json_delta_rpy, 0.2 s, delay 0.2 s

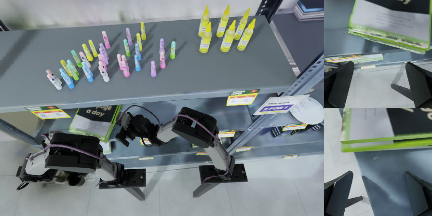R 224 246 29, 32 88 -36, 94 -35 -1, 87. L 139 452 92, 90 -11 -43, -9 -99 6, 87. Camera -171 49 931, 50 -1 -87, -5 -100 -1

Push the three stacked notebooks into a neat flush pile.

{"right": {"position": {"x": -10.3, "y": -26.4, "z": 5.1}, "rotation": {"roll": -1.7, "pitch": 0.6, "yaw": -0.4}}, "left": {"rotation": {"roll": 0.2, "pitch": 0.0, "yaw": 0.0}}}
